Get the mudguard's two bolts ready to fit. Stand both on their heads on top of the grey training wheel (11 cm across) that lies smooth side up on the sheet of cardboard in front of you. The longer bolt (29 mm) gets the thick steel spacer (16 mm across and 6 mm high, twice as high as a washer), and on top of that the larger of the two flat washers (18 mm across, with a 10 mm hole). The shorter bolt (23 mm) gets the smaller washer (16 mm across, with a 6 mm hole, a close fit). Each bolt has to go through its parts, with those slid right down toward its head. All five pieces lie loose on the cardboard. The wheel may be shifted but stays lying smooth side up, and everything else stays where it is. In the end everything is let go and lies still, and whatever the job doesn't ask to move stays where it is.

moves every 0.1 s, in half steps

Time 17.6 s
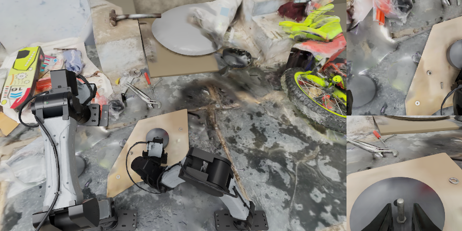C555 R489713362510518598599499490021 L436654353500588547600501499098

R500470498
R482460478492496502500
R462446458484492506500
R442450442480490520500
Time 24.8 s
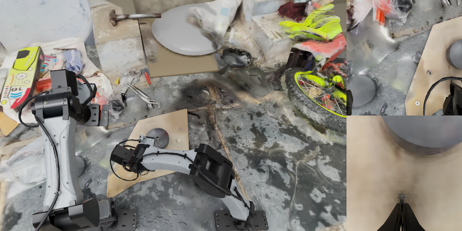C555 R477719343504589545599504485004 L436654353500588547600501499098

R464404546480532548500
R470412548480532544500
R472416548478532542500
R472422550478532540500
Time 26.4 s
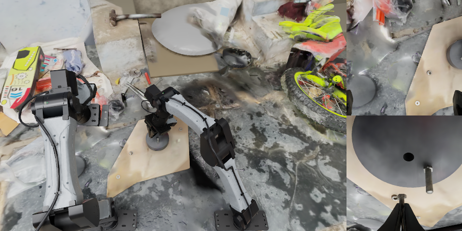C555 R482708365464592481562509422004 L436654353500588547600501499098

R488486544478532526500
R486484536486524520500
R484484528490520516500
R484488528492518516500
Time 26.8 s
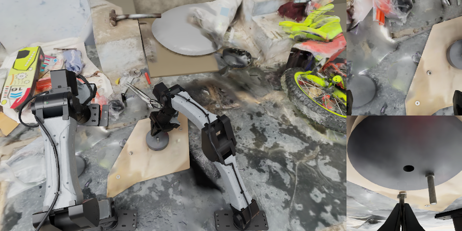C555 R483709367454585474552502415004 L436654353500588547600501499098

R486492528492518516500
R490496528494516512500
R494506522494516506500
R492510520496514506500
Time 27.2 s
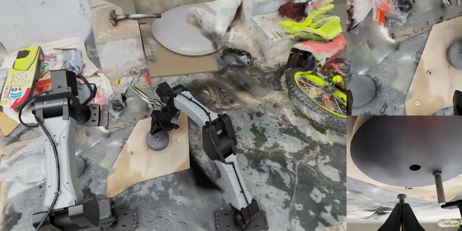C555 R482710368447580472547500412004 L436654353500588547600501499098

R492510518496512506500
R494504518500510504500
R494498520504508502500
R494496518506506500500
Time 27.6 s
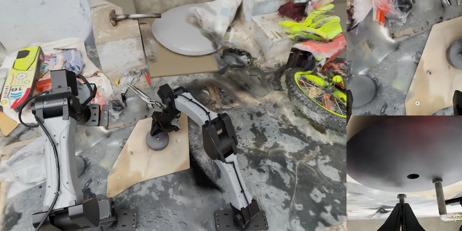C555 R482712368444577470545497411004 L436654353500588547600501499098

R492494520506506498500
R494494520508506498500
R492492522508506498500
R494492520508504498500
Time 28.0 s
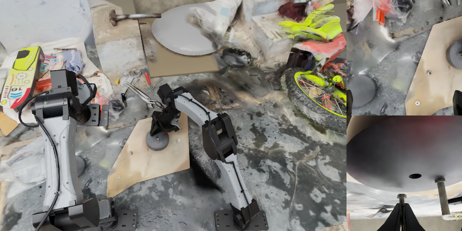C555 R482712368444577470543497410004 L436654353500588547600501499098

R496492516508502498500
R496494514508502498500
R498496510
R500496506
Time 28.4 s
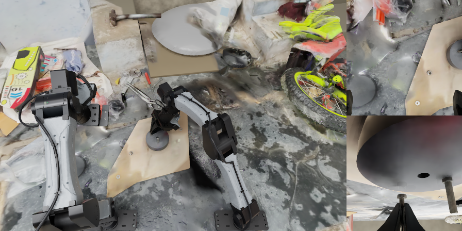C555 R482711371444579473542499409004 L436654353500588547600501499098

R500496504
R498496502
R498496500
hold
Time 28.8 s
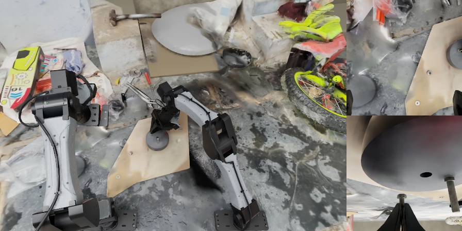C555 R482711371444579474542500409004 L436654353500588547600501499098

hold
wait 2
R500504498
R500510498
R502516496
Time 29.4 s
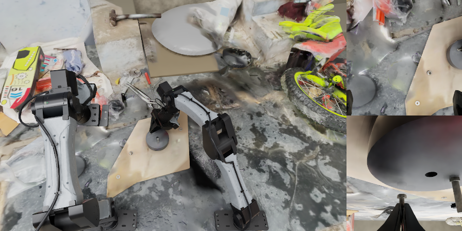C555 R481711372443579476542502409004 L436654353500588547600501499098

R504520492
R506524488494500498500
R506522488494500498500
R506518488494500498500
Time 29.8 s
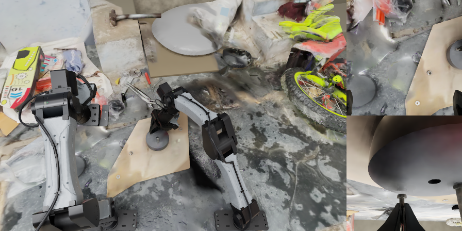C555 R481713372443579476542502409004 L436654353500588547600501499098

R506514488494500498500
R504512488494500498500
R504512488494500498514
R504508492
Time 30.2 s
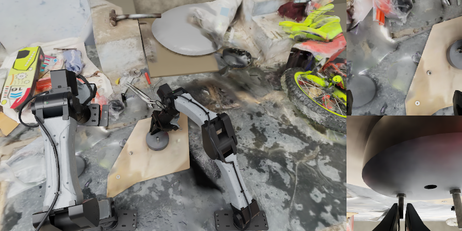C555 R482714371444579475542501409013 L436654353500588547600501499098

R502504494496500500496
R500502496498500500492
hold
hold
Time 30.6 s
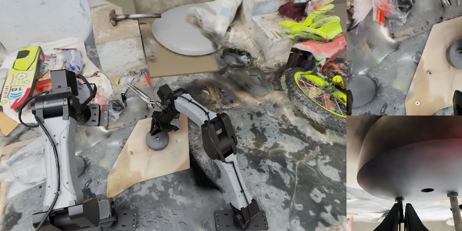C555 R482715371444579474542500409008 L436654353500588547600501499098

hold
hold
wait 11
R500500500500500500513
R500498500500500500513
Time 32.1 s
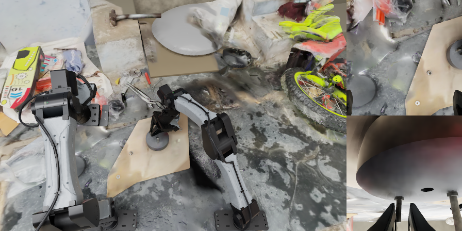C555 R482715371444579474542500409017 L436654353500588547600501499098

R500500500500500500506
hold
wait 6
R500482500 L504518492502508500500
R502462500 L508534484504514498500
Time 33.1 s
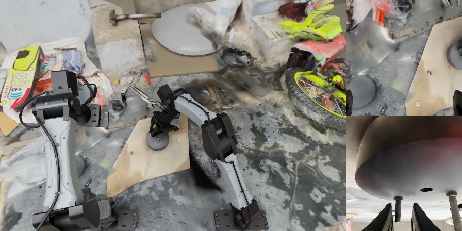C555 R482714370445579473542498409020 L436656352500588547600501498098

R512438508514494500500 L516556468506526496495
R518416522528490504500 L520562458510532496495
R518418524532488504500 L522550464510530496492
R534412532540486504500 L526550464510534494492
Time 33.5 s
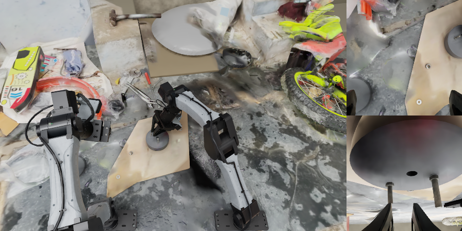C555 R485709369447580473544499410020 L438666346507586550599500486089

R550412538546484504500 L526556462510536494492
R558420538544484502500 L528558458510538494492
R568432534544484498500 L530556460512540494492
R574448530542482496500 L532560460514542494492
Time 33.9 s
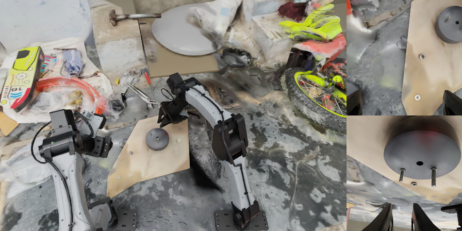C555 R493699375446583484548515414020 L441676339518584551596497472077

R574458524540482494500 L530558462514540494492
R578458526540480494500 L530558464516542494492
R580456528542480494500 L530560468518544494492
R574458528540480494500 L528558472518542496492
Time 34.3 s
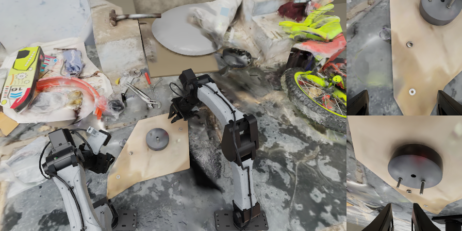C555 R505695378448585493554526420020 L444688331529582549590495456065

R570458526540480494500 L528560476520542496492
R564458524540480494500 L526564478520544496492
R558460522536482494500 L524562480520542494492
R550460518532484494500 L520564484522542496492
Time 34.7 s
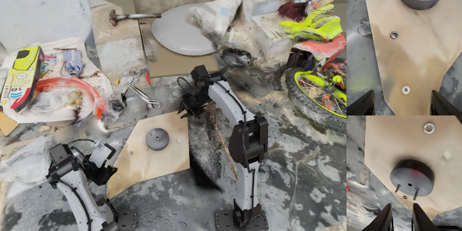C555 R514691382449586501559535427020 L446699326539579548581496441053

R540464516530486494500 L518564488522540496492
R532468512526488494500 L518562490518538494492
R524472508520490496500 L516538494516528496492
R516474506516492496500 L512530498516524496494
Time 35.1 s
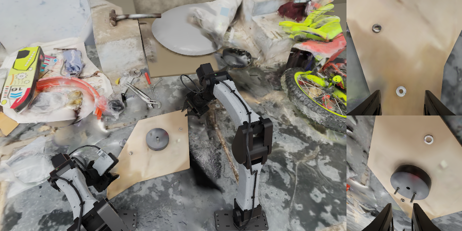C555 R518689383450586505561539432020 L448709324548576544571496430043

R512478504514494496500 L510528500514520496500
R510478504514494496500 L510530500512518494500
R510478504512496496500 L512526498510514494500
R510478504512496496500 L510520498510510494500
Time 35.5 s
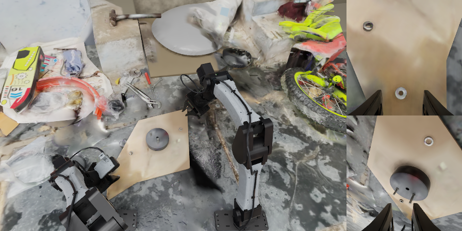C555 R518689383450587506563540434020 L448714324553574542564498423040

R508480504510498498500 L508516500508508494500
R506484502508498498500 L508516500508508494500
R502492502 L510516500506506494500
L510516498506506494500
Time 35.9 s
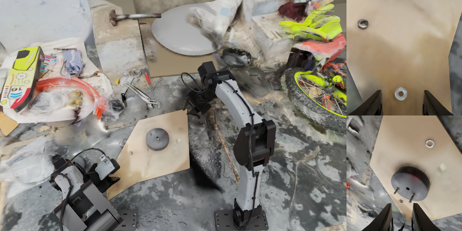C555 R519687383451587508564542436020 L448717324554573541561499421040

L508512500506504494500
L508506500506502494500
L508500500506500494500
L508498500504500494500
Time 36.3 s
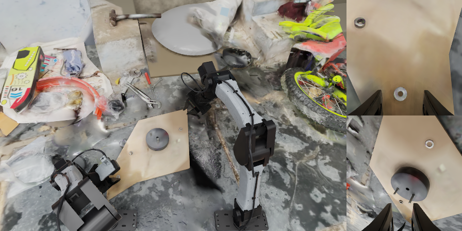C555 R520687383451587508564542436020 L448718324555573541559500419040

L508498500504500494500
L508498500504498494500
L508500500502498494500
L506500500
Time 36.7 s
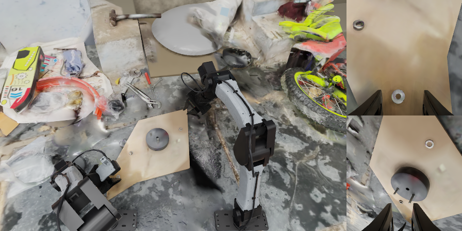C555 R520687383451587508564542436020 L449718324557571542560499420040

hold
hold
hold
hold
L496510506
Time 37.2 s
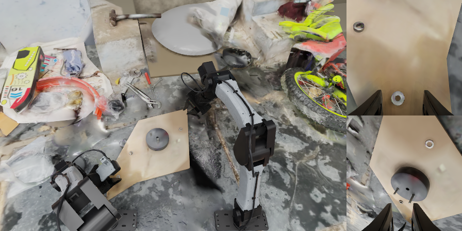C555 R520687383451587508564542436020 L449718324557570542560500420040

L492522510
L496526506
L502524500
L504520498
